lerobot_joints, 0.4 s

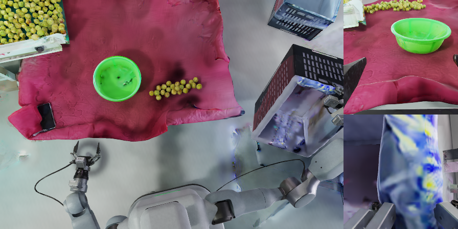R joints -79 9 93 49 -4 32 -72, 412 -850 706, 87 -9 -49, 45 -27 85, 13. L joints 99 -63 -72 -135 -38 35 27, 418 317 534, 92 -29 -27, -30 -95 -1, 101. Camera 254 -54 1843, 15 -5 -99, -23 -97 2
{"right_j1.pos": -78.8, "right_j2.pos": 8.6, "right_j3.pos": 93.4, "right_j4.pos": 48.8, "right_j5.pos": -4.5, "right_j6.pos": 32.0, "right_j7.pos": -72.4, "right_grip.pos": 13, "left_j1.pos": 98.7, "left_j2.pos": -62.7, "left_j3.pos": -72.0, "left_j4.pos": -135.1, "left_j5.pos": -37.7, "left_j6.pos": 35.3, "left_j7.pos": 27.3, "left_grip.pos": 100}

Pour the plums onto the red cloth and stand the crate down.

{"right_j1.pos": -80.7, "right_j2.pos": 28.3, "right_j3.pos": 104.1, "right_j4.pos": 70.9, "right_j5.pos": -12.5, "right_j6.pos": 26.5, "right_j7.pos": -78.6, "right_grip.pos": 0, "left_j1.pos": 98.7, "left_j2.pos": -62.7, "left_j3.pos": -72.0, "left_j4.pos": -135.1, "left_j5.pos": -37.7, "left_j6.pos": 35.3, "left_j7.pos": 27.3, "left_grip.pos": 100}
